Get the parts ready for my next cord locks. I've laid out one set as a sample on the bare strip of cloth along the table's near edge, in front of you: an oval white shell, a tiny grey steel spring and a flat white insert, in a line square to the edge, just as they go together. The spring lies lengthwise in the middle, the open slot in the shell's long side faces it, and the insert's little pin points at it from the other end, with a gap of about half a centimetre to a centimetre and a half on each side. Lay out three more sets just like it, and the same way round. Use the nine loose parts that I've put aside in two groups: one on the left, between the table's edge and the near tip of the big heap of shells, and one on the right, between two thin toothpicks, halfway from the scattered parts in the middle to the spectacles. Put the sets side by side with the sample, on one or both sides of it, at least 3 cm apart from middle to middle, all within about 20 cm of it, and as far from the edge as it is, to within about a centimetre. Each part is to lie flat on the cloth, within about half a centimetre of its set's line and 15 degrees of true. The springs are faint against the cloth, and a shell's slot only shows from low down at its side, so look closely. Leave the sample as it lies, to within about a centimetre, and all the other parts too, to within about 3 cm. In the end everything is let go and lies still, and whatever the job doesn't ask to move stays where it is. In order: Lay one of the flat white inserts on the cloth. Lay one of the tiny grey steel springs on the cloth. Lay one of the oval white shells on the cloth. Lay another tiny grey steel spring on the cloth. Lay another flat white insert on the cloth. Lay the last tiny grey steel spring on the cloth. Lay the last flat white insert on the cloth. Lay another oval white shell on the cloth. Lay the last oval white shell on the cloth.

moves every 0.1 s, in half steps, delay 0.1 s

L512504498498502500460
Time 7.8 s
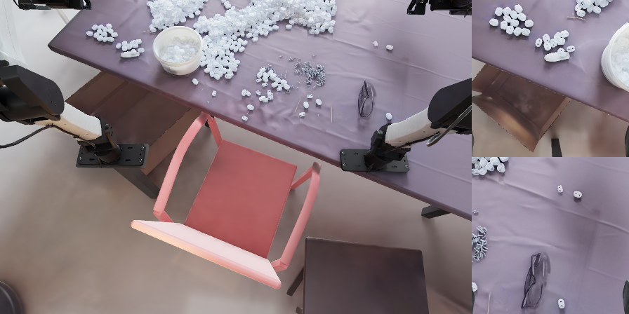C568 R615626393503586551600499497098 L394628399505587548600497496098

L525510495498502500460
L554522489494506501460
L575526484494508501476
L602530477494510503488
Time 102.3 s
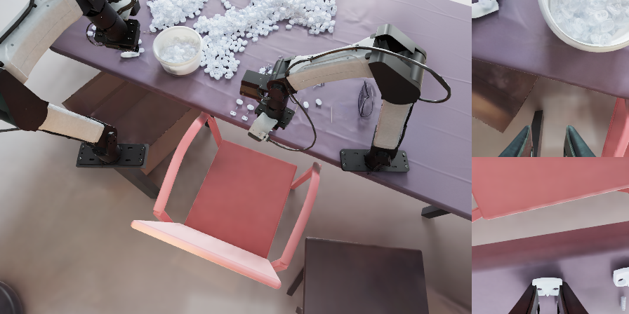C568 R525702354500600498415501553015 L425655390507596528599498484022

R486496502502480502500
R488496502502488502500
R490496501502492502500
R490496501502494502500
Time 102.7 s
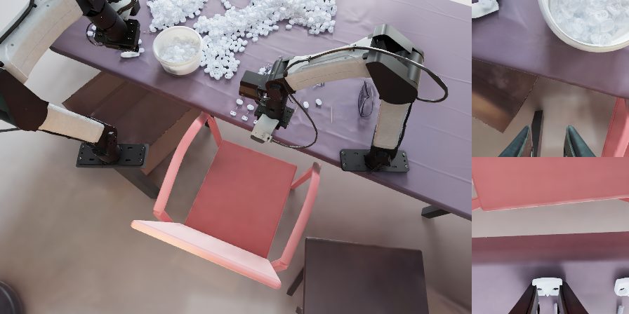C568 R525702354501600498411502545015 L425655390507596528599498484022

R490498501502494502500
R490496501502494502500
R490498501
R490496501
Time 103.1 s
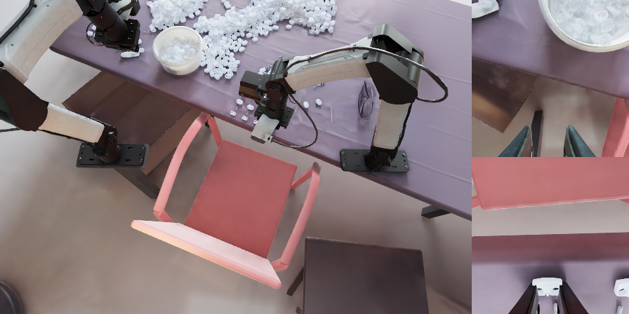C568 R525702354501600499410502544015 L425655390507596528599498484022

R492498501
R494498501
R496498499
R496498499
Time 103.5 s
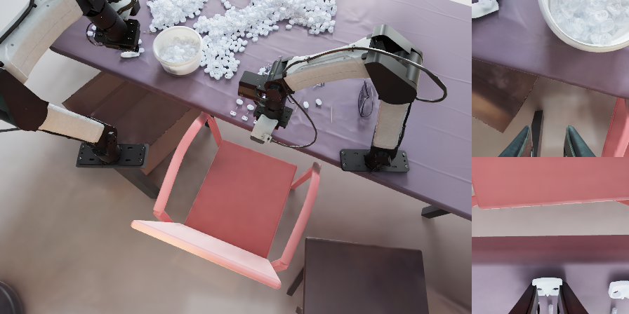C568 R524702354501600499409501542015 L425655390507596528599498484022

R498498500
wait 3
R498498500500500500518
R498496500500500500518
R500496500500500500511
hold
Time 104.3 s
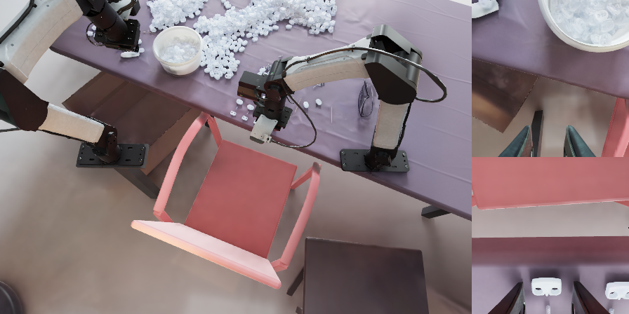C568 R524702354501600499409501542032 L425655390507596528599498484022

R496480503501500506500
R489460505504500513500
R487442508506502519500
R486426512509502523500
R515434526507510521507
R545452540506518515507
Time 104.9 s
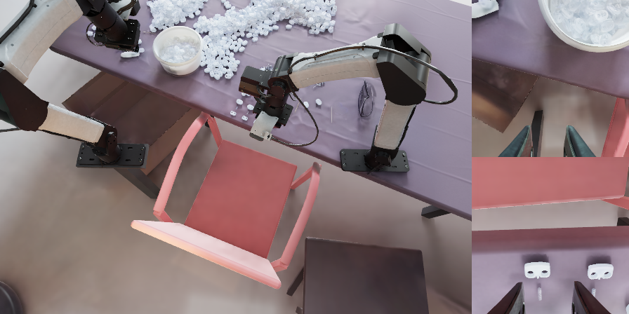C568 R522696355494600502410494542034 L425655390507596528599498484022

R591476559505530511500
R620490570503538506500
R637494577503542504500
R641494579503542504500
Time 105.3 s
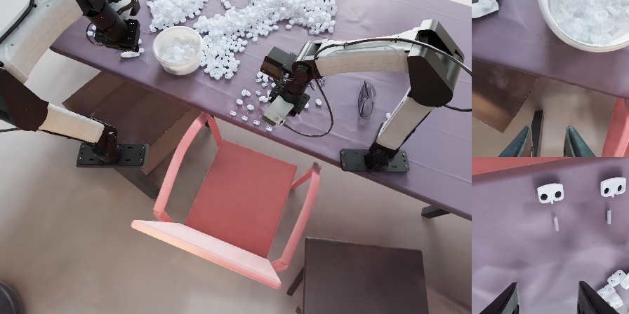C568 R535692365489599506419487557039 L425655390507596528599498484022

R634496570504540503500
R625498563504538501500
R598514539498534498500
R578528521493534495500
